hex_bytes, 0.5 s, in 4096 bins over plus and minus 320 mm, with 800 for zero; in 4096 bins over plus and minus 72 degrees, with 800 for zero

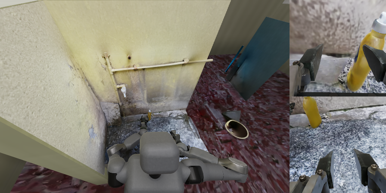R 268 1116 550, -15 59 79, 99 1 17, 32. L 12 1208 821, 3 26 96, 99 -14 0, 58. Camera 1368, 1 72 70, 100 -1 0

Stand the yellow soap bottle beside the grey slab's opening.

800800800800800800A398689397FB7317E490B534
